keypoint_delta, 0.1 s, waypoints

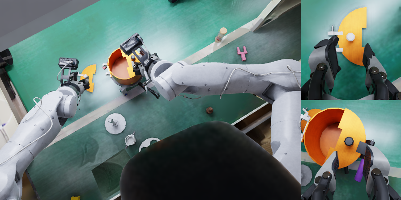R -44 803 310, -47 71 53, 76 2 65, 40. L -293 960 283, 5 78 62, 100 -1 -7, 35. Camera 1037, 0 98 19, 100 0 0

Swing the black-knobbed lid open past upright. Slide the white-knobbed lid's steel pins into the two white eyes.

R499500498496500497502500503 L500500500504501498495500500
